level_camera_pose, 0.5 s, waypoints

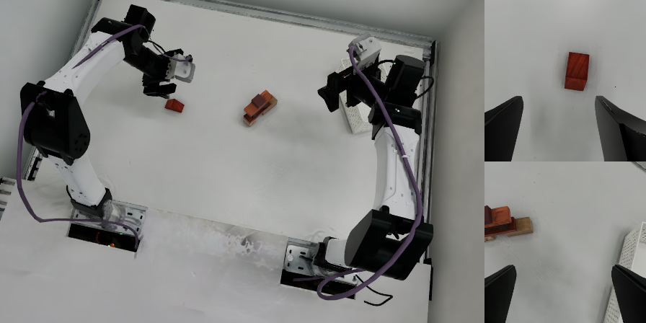R 236 764 414, -47 48 74, 85 2 53, 86. L -200 878 467, 52 85 -4, -16 5 -99, 63. Camera 998, 0 96 27, 100 0 0
R559691353453548574585502553086 L450720367552585496484505401063

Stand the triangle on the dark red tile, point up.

R559691353453549574585501553086 L448727364553583484474499404064
